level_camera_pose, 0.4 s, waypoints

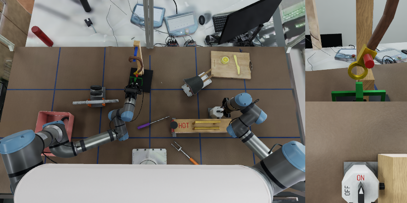R 494 1278 244, -1 100 0, 1 0 -100, 30. L -137 1300 463, 13 34 93, 99 0 -14, 11. Camera 1460, 0 97 23, 100 0 0
R623820311499600500501500400030 L466825366513534593599500486011

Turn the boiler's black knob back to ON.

R623819311499600500501500400030 L466825367513534593599500486000
